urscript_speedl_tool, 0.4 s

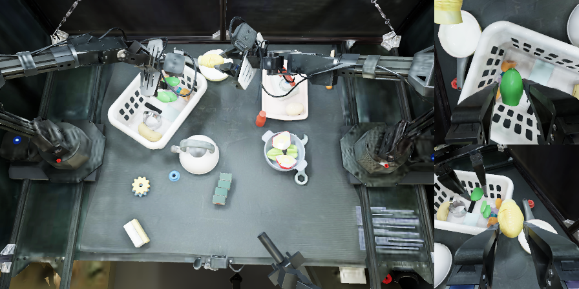R 0 720 487, -82 45 35, 38 -3 92, 30. L -142 782 463, 45 89 13, -14 21 -97, 32. Camera 925, -1 95 32, 100 1 0

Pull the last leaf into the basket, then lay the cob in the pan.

speedl(in_tool([-0.054, 0.075, 0.067, 0.05, 0.01, -0.06]), a=5) # right
rq_move(255) # right
speedl(in_tool([-0.044, 0.002, 0.053, 0.09, -0.16, 0.00]), a=5) # left
rq_move(253) # left
